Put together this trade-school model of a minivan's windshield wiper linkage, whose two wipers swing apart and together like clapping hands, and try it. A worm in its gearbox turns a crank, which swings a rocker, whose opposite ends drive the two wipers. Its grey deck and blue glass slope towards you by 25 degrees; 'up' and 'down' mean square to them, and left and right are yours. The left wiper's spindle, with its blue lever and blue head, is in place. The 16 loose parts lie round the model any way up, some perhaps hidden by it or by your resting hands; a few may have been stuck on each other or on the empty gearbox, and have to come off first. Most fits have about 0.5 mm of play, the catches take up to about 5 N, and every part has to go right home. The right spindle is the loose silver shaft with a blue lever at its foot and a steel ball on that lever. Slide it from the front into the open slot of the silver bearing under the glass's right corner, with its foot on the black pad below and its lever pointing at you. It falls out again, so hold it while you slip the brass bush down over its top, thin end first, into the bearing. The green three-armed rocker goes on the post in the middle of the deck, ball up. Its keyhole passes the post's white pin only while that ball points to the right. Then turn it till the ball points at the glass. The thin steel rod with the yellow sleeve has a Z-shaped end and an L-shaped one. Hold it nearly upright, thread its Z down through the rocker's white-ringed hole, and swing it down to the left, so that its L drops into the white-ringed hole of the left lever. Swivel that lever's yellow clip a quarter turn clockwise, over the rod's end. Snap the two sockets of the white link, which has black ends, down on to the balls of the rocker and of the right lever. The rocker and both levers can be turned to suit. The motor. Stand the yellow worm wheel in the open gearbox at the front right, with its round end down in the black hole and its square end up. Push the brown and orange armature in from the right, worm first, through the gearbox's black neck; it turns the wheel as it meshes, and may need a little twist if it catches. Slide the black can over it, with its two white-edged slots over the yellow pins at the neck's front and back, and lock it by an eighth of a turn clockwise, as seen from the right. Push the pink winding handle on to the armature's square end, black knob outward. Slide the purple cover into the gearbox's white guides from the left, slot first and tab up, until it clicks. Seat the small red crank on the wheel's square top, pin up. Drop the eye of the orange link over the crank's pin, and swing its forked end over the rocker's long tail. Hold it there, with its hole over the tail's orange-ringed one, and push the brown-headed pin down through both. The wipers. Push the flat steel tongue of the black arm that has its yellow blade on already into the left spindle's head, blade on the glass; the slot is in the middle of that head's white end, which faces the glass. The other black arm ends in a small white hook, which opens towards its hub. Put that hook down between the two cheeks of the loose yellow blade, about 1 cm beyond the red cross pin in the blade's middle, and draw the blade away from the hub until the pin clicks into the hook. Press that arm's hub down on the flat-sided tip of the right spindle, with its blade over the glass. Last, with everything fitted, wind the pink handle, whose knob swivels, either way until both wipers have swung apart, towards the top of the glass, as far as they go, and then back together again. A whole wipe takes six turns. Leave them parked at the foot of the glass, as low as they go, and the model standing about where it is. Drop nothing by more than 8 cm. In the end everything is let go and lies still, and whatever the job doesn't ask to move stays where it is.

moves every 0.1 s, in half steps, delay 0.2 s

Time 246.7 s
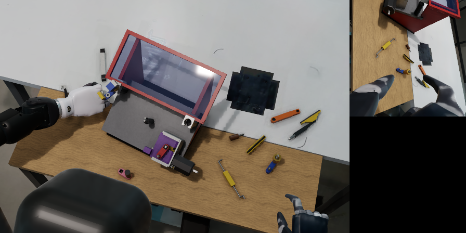C566 R562774318474561574528431567041e595732229 L440825409494577563600501509044e372769344

L497498503
L496498501
L496498501
L496498501
